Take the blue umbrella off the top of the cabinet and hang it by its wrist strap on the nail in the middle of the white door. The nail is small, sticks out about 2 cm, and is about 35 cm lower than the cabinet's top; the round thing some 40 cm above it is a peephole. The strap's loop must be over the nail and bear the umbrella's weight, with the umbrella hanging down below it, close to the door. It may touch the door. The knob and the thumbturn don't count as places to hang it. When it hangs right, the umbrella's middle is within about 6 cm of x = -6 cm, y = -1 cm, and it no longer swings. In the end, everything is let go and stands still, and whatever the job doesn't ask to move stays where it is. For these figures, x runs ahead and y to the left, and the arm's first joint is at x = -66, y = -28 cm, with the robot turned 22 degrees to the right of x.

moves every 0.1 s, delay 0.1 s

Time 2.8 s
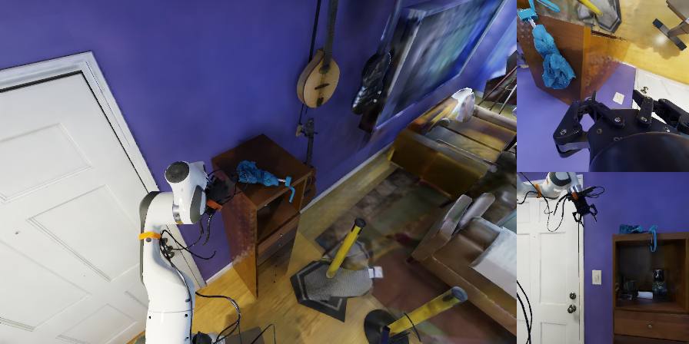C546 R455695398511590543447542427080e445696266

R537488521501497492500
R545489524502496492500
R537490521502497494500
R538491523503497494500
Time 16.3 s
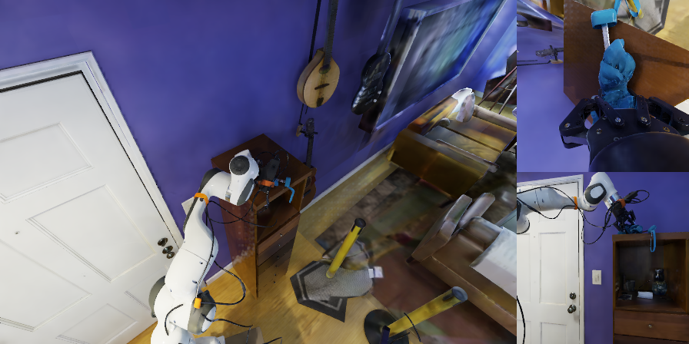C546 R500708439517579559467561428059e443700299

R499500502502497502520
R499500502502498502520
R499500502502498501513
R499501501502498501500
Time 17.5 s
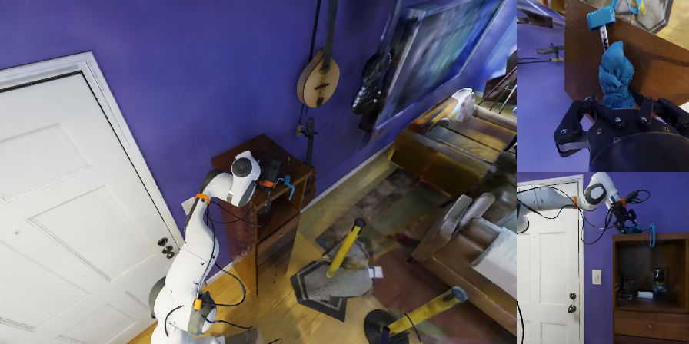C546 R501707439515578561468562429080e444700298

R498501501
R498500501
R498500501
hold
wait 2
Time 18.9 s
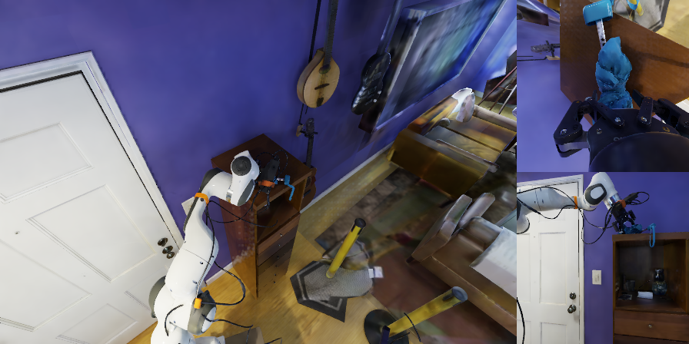C546 R499709439514581558469559425080e443701300

R513505508487502492500
R514505509488502492500
R513503509490502493500
R512502507492502494500
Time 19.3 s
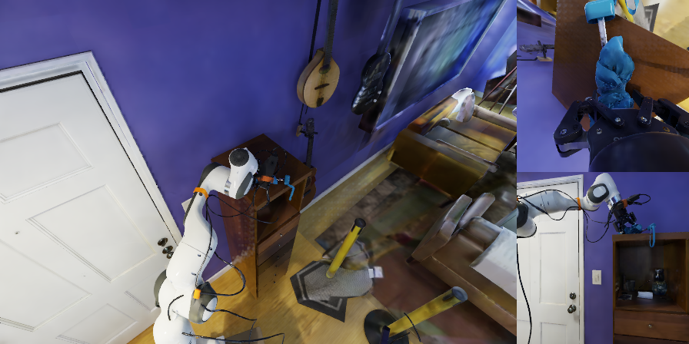C546 R499711439517585549472552419080e443704307

R511501505494501495491
R510502504495501497491
R509502503496501498460
R508502503497501498460
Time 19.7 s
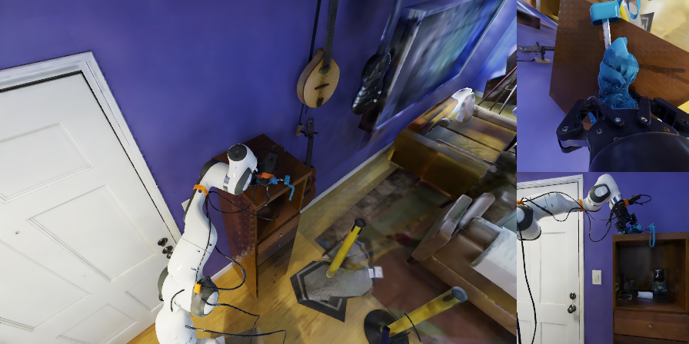C546 R500711440520587546473550418069e444706312

R507502502497501498460
R506504502497501499460
R506504501498501499460
R506503501498501499460
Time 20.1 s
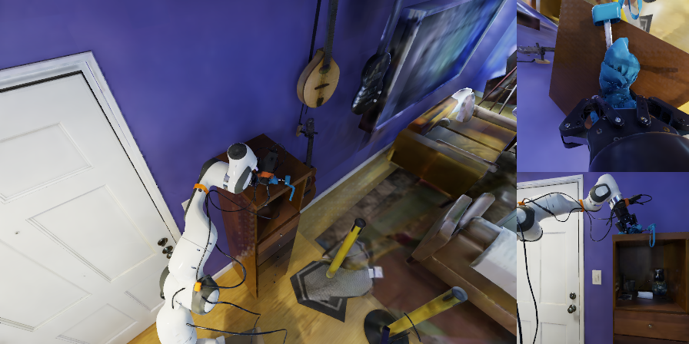C546 R501711441521587545473549417059e444707313

R505503501
R505503501
R505502501
R505502501
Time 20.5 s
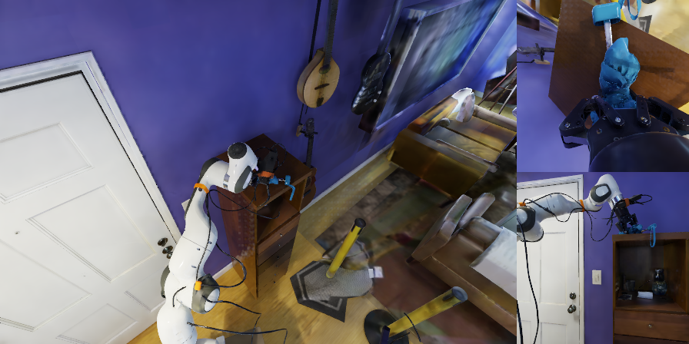C546 R501711441521587544473549417059e444708314

R505502501
R504502501
R504502500
R504502500
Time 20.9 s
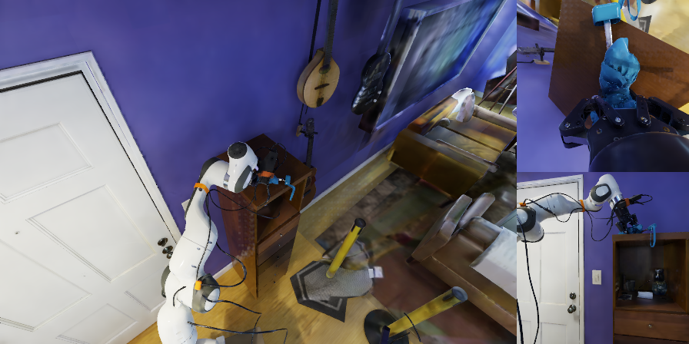C546 R501711441521587544473548417059e444708315

R504502500
R504502500
R503502500
R503502500
R502500498
R500497496
R495488490
R491480484500500499490
R485470478
R480461473502500498490
R479456472503500498490e493484472
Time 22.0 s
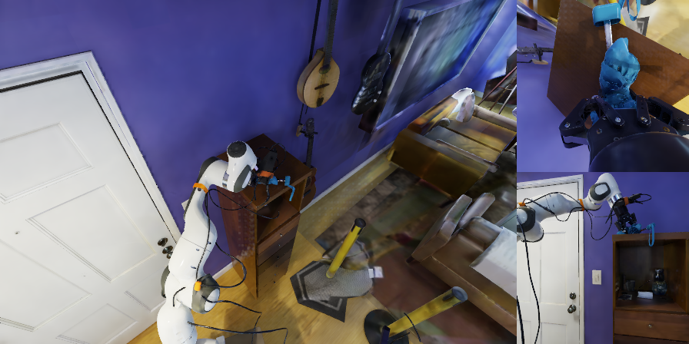C546 R500709438521588543473547416059e444707314

R479457472504501498490
R483465477504501499490
R486473482503502500490
R489482488503502500490
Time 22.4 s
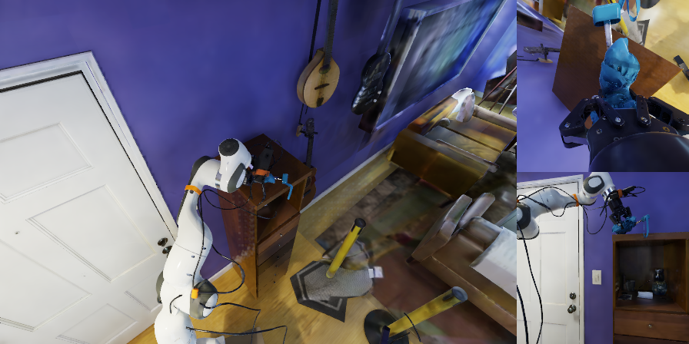C546 R496700433522587544475549416059e443705309

R492488492
R492490494
R492490494
R492490494
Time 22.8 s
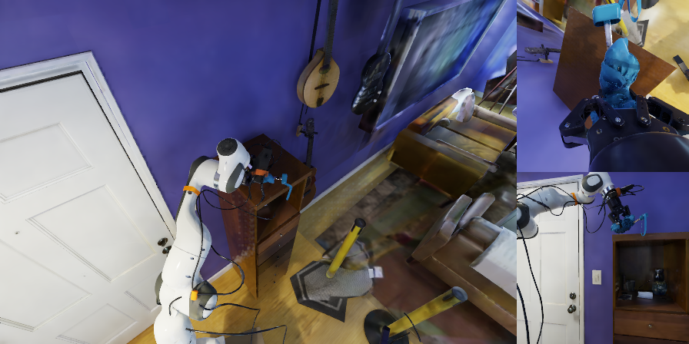C546 R496699431522587544474549417059e443704308

R493489494
R493490495
R496493497
R499497499
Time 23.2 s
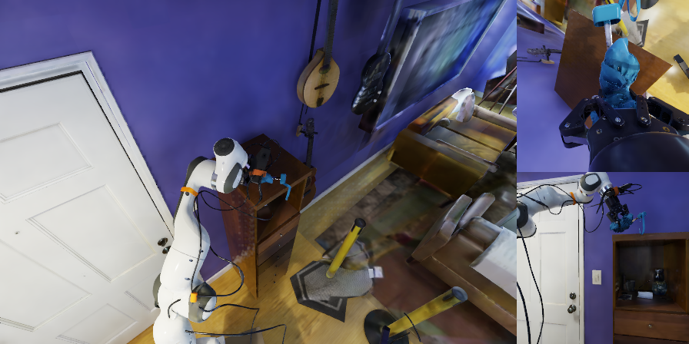C546 R494697430523586545473550418059e442703306

hold
R502502502
R501502503
R500500503
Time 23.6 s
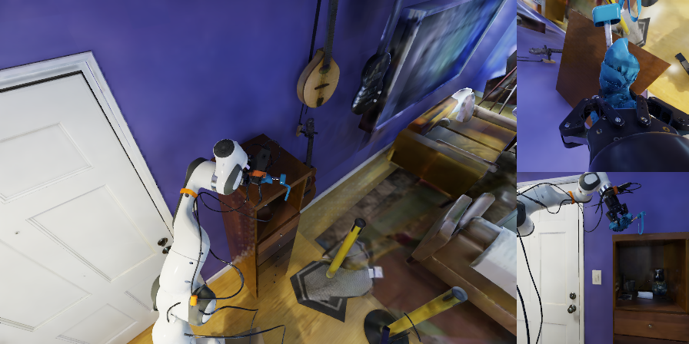C546 R494696429522586546473551418058e442702304

R500499502
R501498501
R502498501
R502498501
R502498501
R502498501
R502498501
R502498501
R502499501
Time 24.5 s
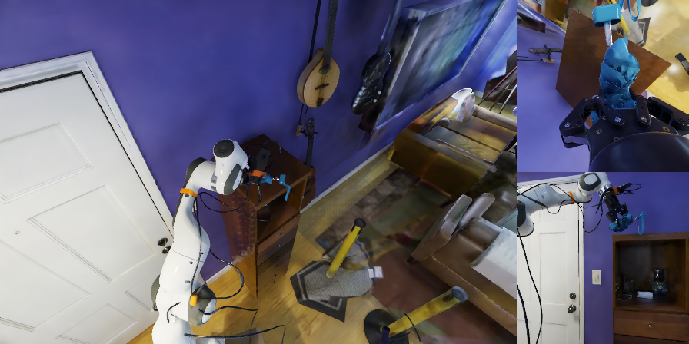C546 R493696430522586546473551418058e442702304

R502500501
R502501501
R502501501
R502501500
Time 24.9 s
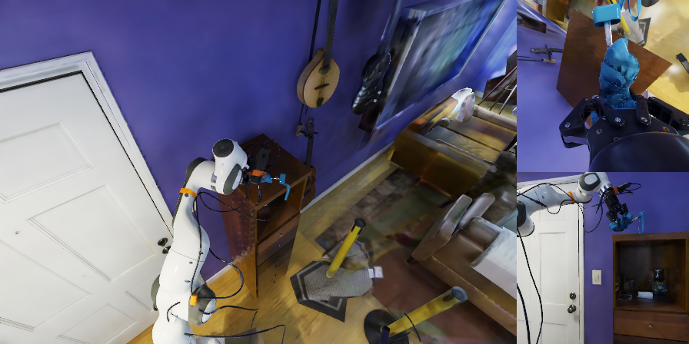C546 R493696430523586546473551418058e442702305

hold
hold
hold
hold
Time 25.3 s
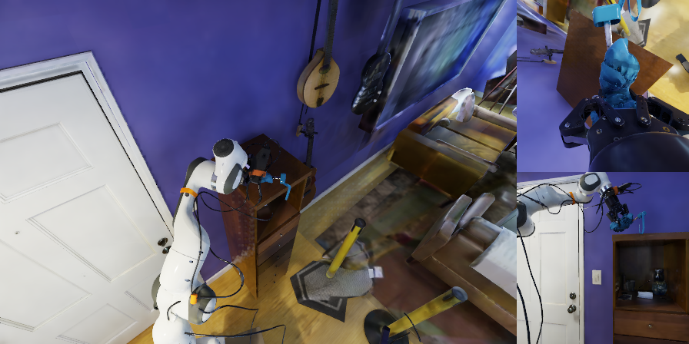C546 R494696430523586546473551418058e442703305

R499500499
R499501499
R499501499
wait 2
R494498496499498500490
R490497493498497500490
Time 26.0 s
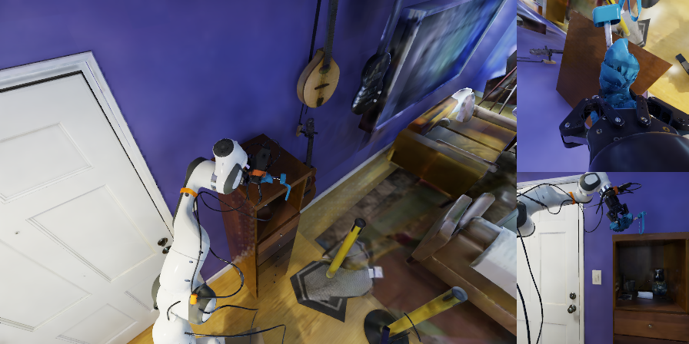C546 R494696430523586546473551418058e442703305

R479492484497494499490
R469488477496491498490
R468487476497490498490
R464486471496489497490
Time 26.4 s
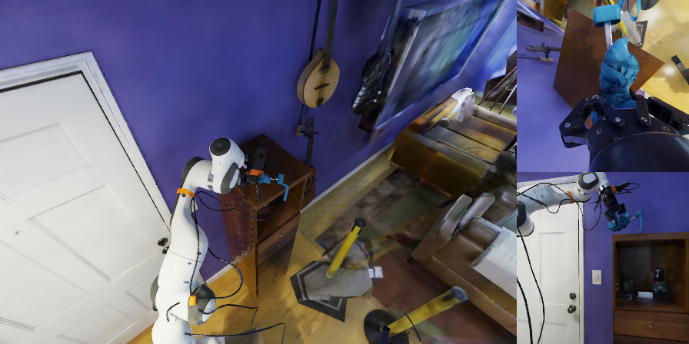C546 R490695427523587544476549416058e442702304

R463487468496488497490
R460489465495487497490
R467494471496488498490
R466496471495488498490
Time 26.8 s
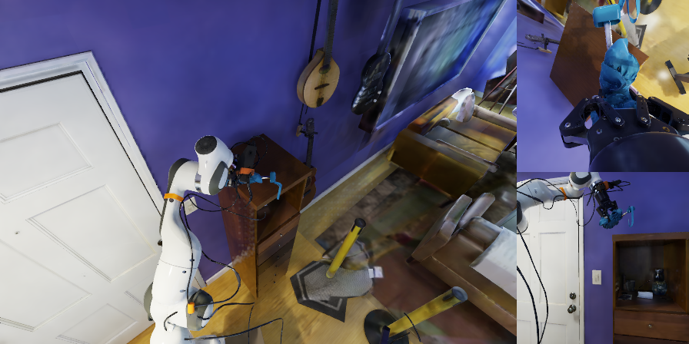C546 R480689420522588543484546413058e440700299

R465497470495487498490
R461496467494486497490
R467497473495488498490
R464501473495487497490
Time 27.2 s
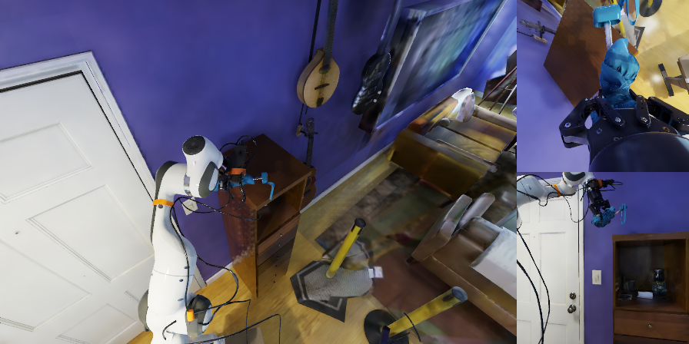C546 R471686412519589540493542410058e440698293

R463505473495485496490
R458508471494483495490
R464508475496486496490
R463513476496485496490
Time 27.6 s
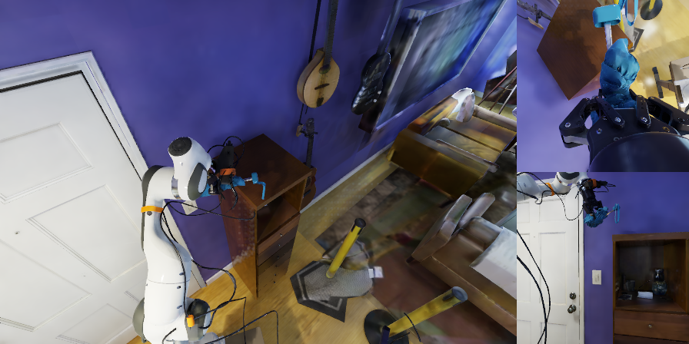C546 R461685406518591538504538408058e439697288

R462518476495483496490
R458524475494481495490
R466521479496484496490
R465522478496484495490
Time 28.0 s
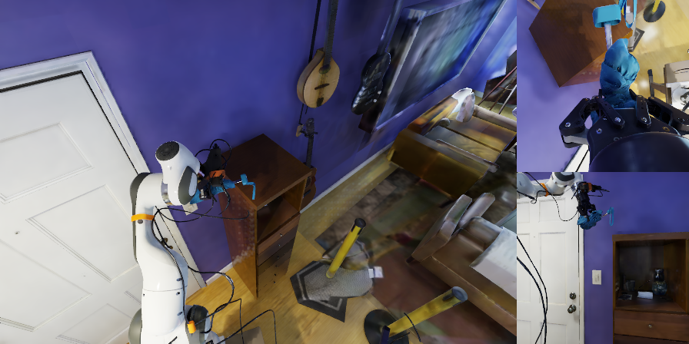C546 R451688401516592536517534407058e440696282

R463523477496483495490
R458525476496481494490
R466521480497484495490
R466521480498483495490
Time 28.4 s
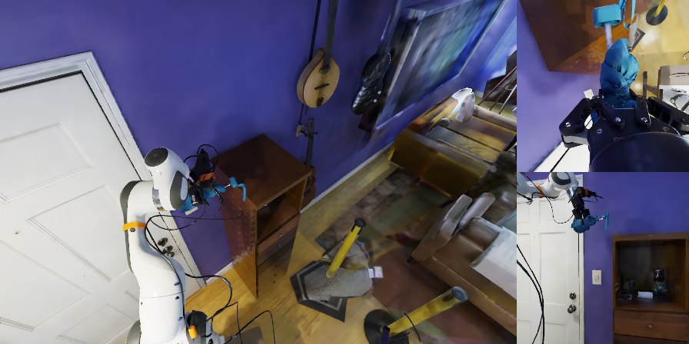C546 R441693396514593533529528409058e441696277

R465522479498482494490
R460525478497480494490
R467520482499484495490
R465521482499483494490
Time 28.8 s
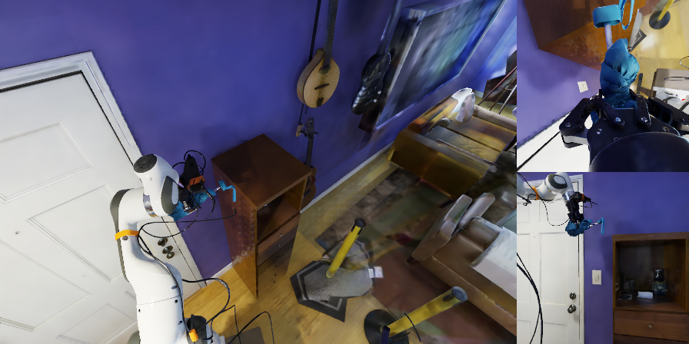C546 R432698392512594530542523412058e442695272

R464522482499482494490
R460524480498480494490
R468519484499484495490
R467520483499484495490
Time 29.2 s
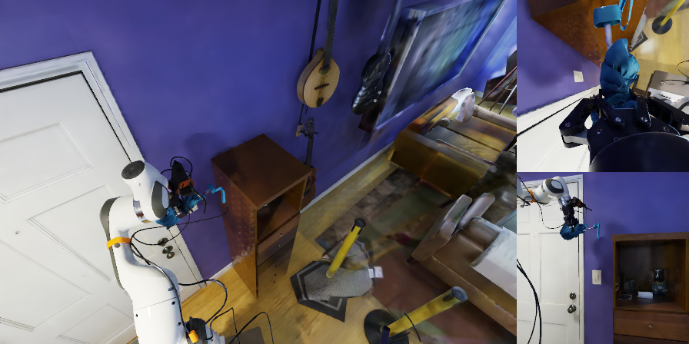C546 R422703387512595528554517418058e443696269

R465521482499483494490
R460523480499480494490
R467519483500484495490
R466520482499483495490
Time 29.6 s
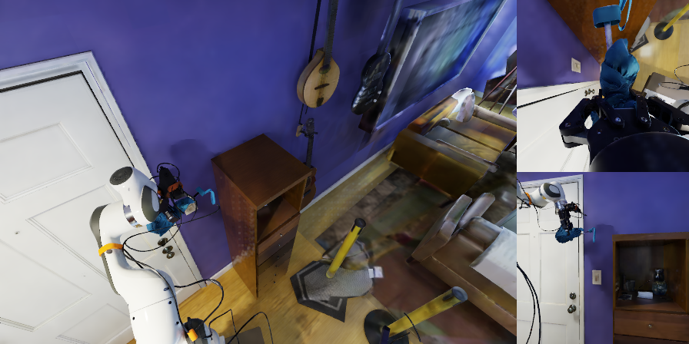C546 R412708383512596525565512425058e443696268

R465521481499482495490
R461523479498480495490
R468519482499484496490
R466520481500483497490
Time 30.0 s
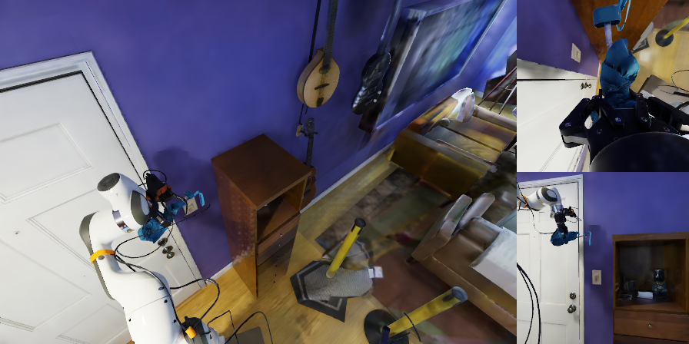C546 R403713379513596523575506434058e443696267

R464521480500482497490
R460524477499480497490
R467521479500483498490
R466522477501482499490
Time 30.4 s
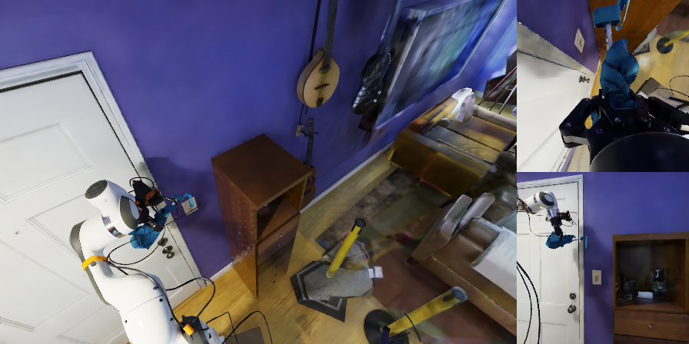C546 R393718375513596523583501444058e443696267

R466524474502481500490
R463526470502479501490
R461529465503477502490
R461530463504476503490
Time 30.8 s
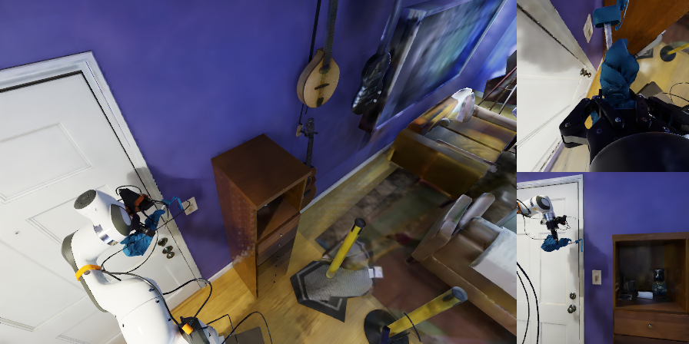C546 R384723371511596524590500457058e444696265

R464530463505477503490
R466531462505477503490
R466532461505477504490
R468531462505478504490
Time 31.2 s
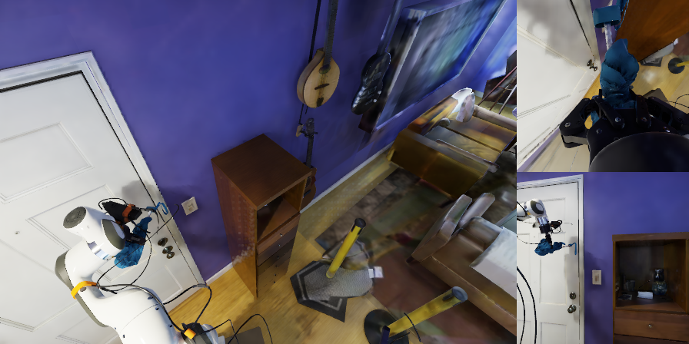C546 R373729364505596529597503475058e448697261

R467531462505477504490
R467532462505477503490
R468531462504477503490
R467532462504477503490
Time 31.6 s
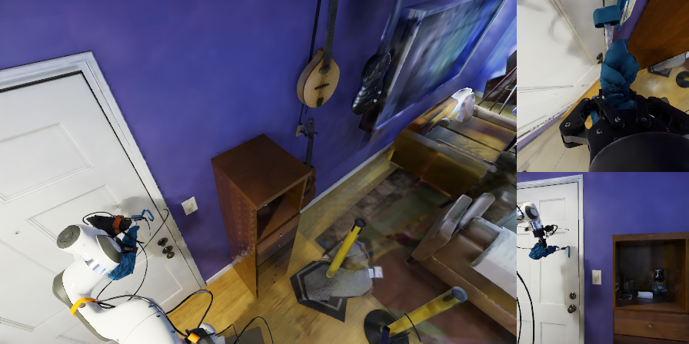C546 R364736356497595532600505494058e453698257

R467532462505477504490
R468531463505478504490
R468531461505478504490
R468531460504477504490
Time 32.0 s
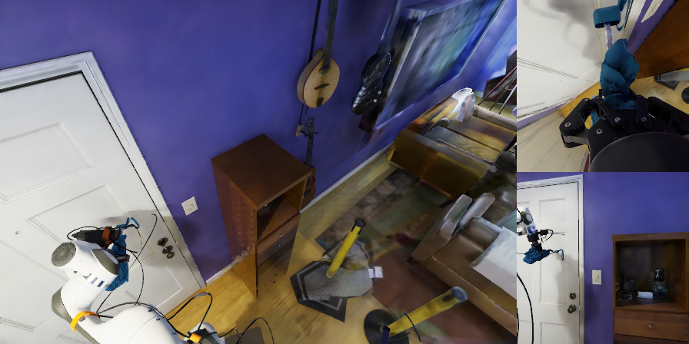C546 R353744349489593534599507513058e456699256

R470530461504478504490
R469530461504478503490
R469530461504477503490
R470530462504478503490
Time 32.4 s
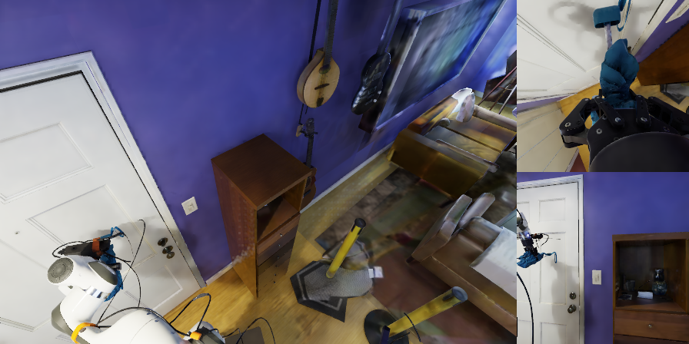C546 R344750341481592535595508531058e459700257

R470530461504478504490
R471529463504479504490
R474527465504480503490
R480523470503484503490
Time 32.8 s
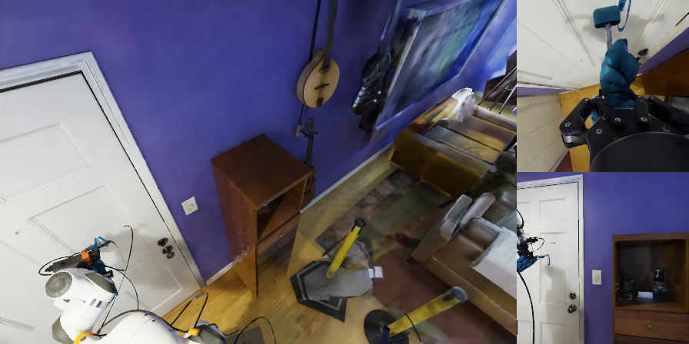C546 R335757333472590534588509547058e460700258

R483520474502486502490
R485518477502487502490
R486517478502488502490
R487516479501489502490
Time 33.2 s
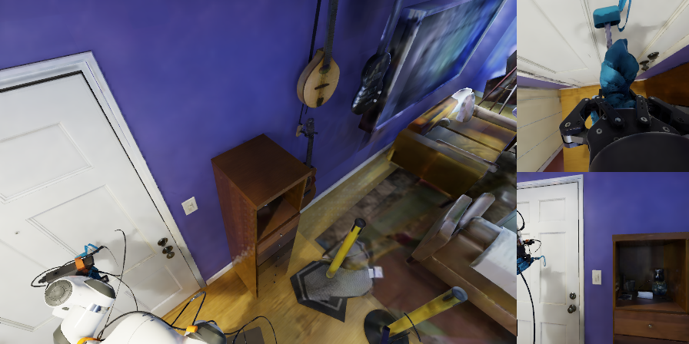C546 R330761329468589533582509557058e460700259

R489515479501490502490
R491514481501491502490
R492513481501492502490
R492513481501492501490
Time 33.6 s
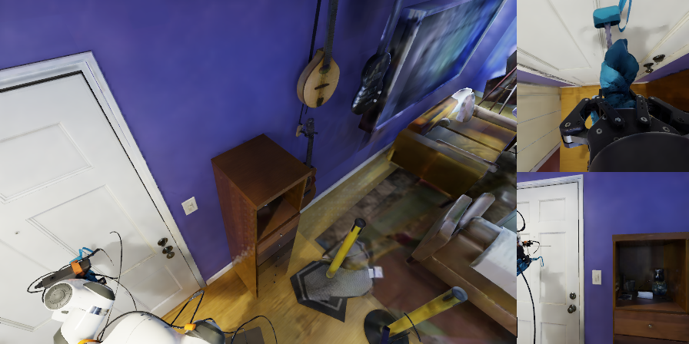C546 R327763327465588532579509561058e459700260

R492513481501492501490
R494512483500493501490
R495511484500494501490e506501505
R497510486500494501490
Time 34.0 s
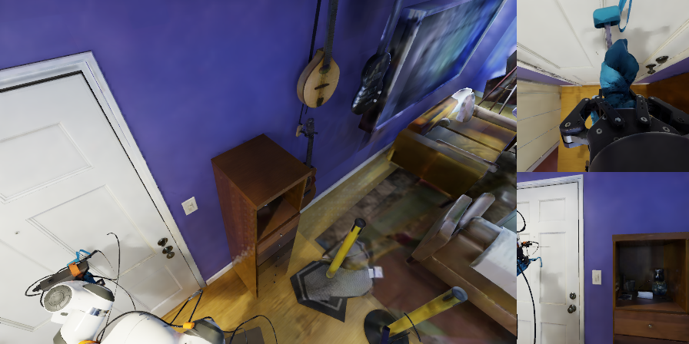C546 R325764326465588531577508563058e459699261

R498509487500495502490
R499508488501495502490
R499508489501495501490
R501507490501496501490
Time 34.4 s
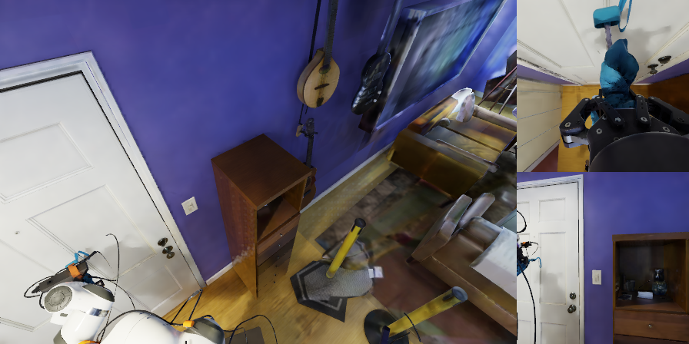C546 R324765324463588530576509565058e459699262

R502504493
R503500497
R504498500
R504497501
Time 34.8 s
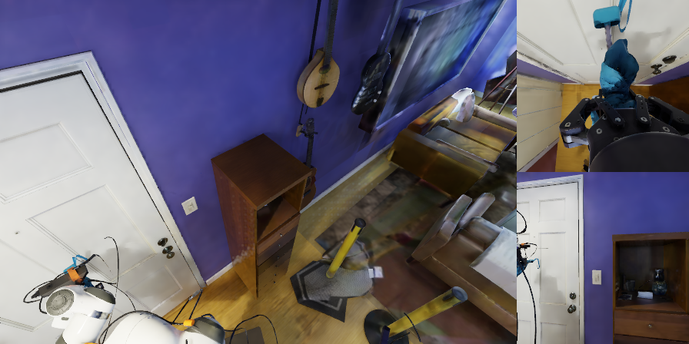C546 R324767322462588529574510567058e460699262

R502498501
hold
hold
hold
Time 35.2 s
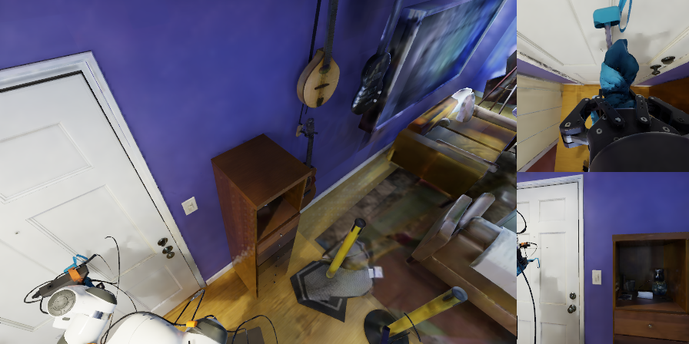C546 R325766322461587530573510567057e461700262

hold
R497504499
R495508497499501499490
R490518493498501498490
R485528489497501497490
R479537485495501497490
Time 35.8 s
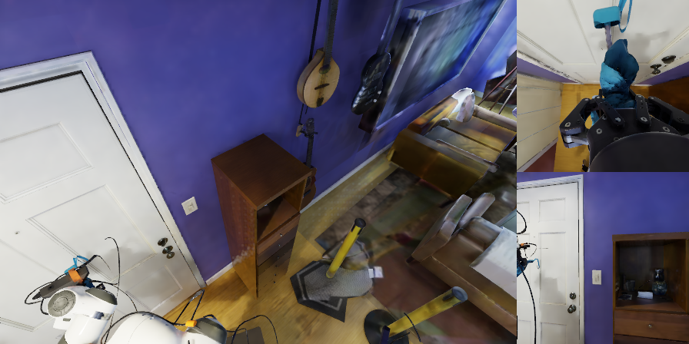C546 R325768321462588529573509567057e460700262

R476543483495501496490
R478537486495502497490
R477537485495502497490
R477538484494502497490
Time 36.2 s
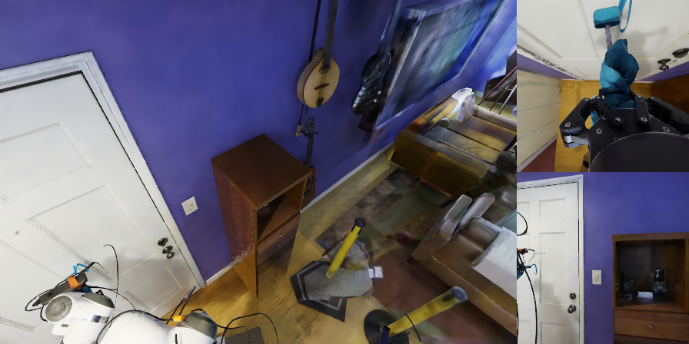C546 R320779317466590526573508568057e453698265

R479531486495502498490
R478533485494502498490
R478532486494503498490
R479530486494503498490
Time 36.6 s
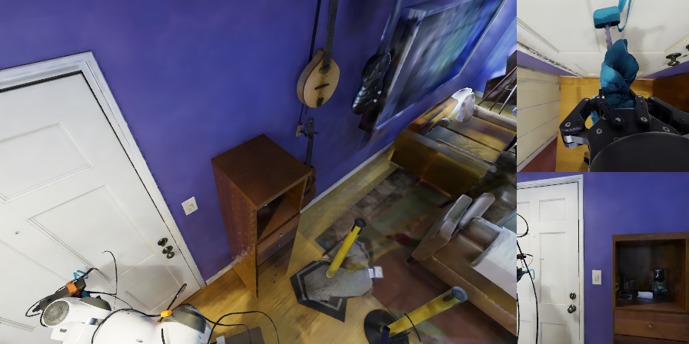C546 R316789314468592523573508568057e446696268

R482522489495503498490
R482518492496502499490
R483515495496502500490
R483514496496502500490
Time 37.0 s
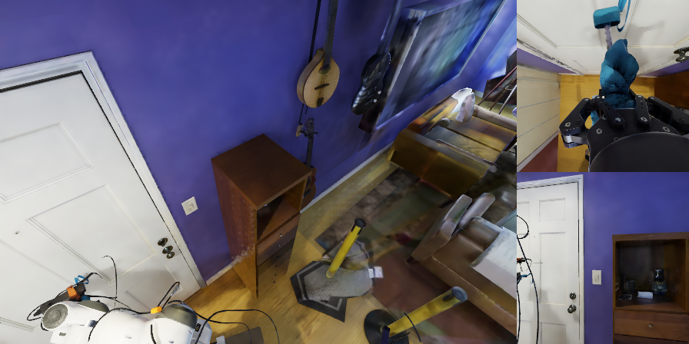C546 R314796311470593521573508567057e440695269

R485514497496503500490
R486510497497503500490
R487508498497503500490
R487507499498503500490
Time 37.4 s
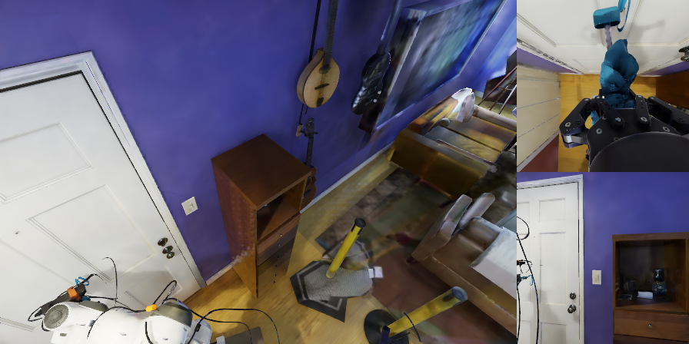C546 R312800311470593520574509567057e436695271

R487508500498502500490
R488507500498502500490
R489507501
R489506501
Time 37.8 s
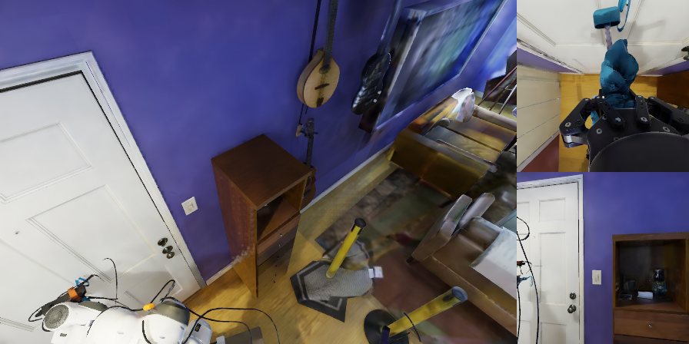C546 R311802311471594520574509567057e434695271

R490504502
R490503502
R491501502
R491501502
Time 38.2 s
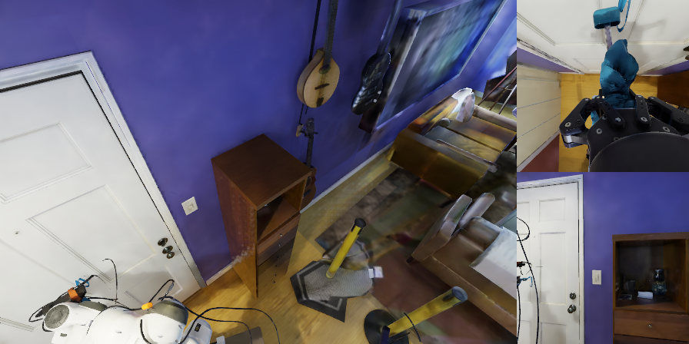C546 R311803311471594519574509567057e433695272

R492500502
R492501502
R493501501
R495501501
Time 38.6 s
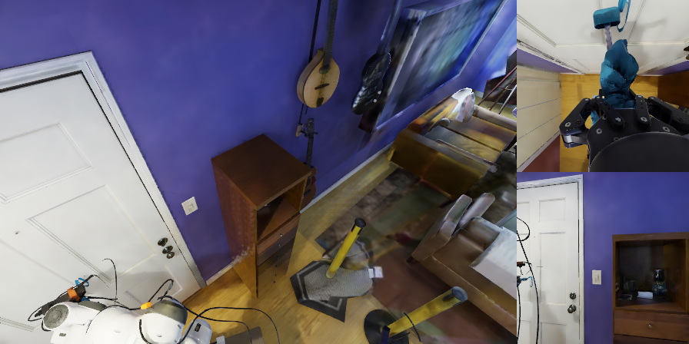C546 R309803311470594519574510566057e432695272

R497501500
hold
hold
R502499499
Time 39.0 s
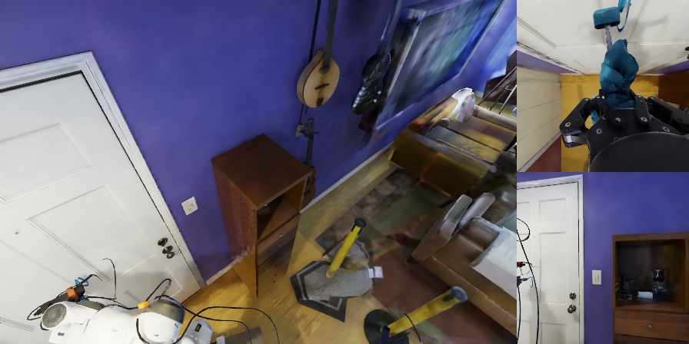C546 R308804311471594519575510566057e430695273

R502499499
R503499500
R503499500
R503499500
R503499500
R503499500
R503499500
R503499500
R503499500
R503499500
R502499500
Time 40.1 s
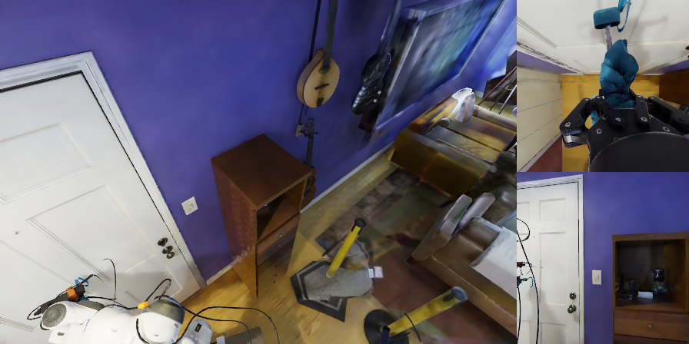C546 R308803311471594519575510565057e430695272

hold
hold
hold
hold
